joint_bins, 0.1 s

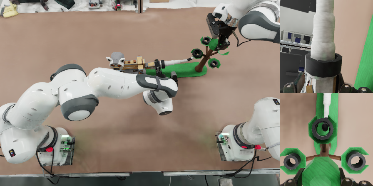R joints 94 -40 -68 -129 -38 108 -52, 459 -388 280, 0 1 -100, 99 14 0, 59. L joints -64 52 -11 -90 101 104 -62, 444 -89 104, 96 8 -27, -24 -24 -94, 57. Camera -94 18 1032, 35 1 -94, -1 -100 -1

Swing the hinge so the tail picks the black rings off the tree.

128 128 128 128 128 128 128 54 128 125 127 125 128 126 111 166
